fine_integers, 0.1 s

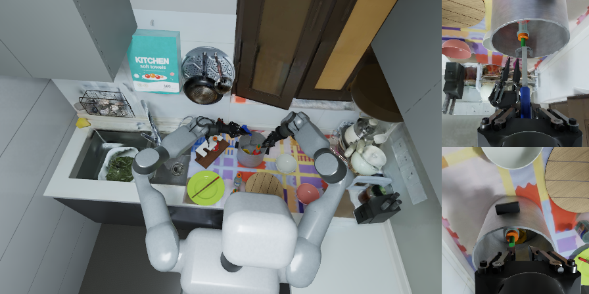R 661 -164 190, 11 41 -91, -97 26 0, 23. L 668 -65 301, 20 -91 -35, 98 21 0, 17. Camera -89 42 1349, 52 3 -85, 9 -100 2
66091,-16405,18962,-16855,21999,3687,2346,66789,-6548,30147,12826,15884,-8833,1688

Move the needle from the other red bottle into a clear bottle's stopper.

66740,-16622,18863,-16564,22188,3644,2438,66908,-7064,29906,12934,15814,-8918,284
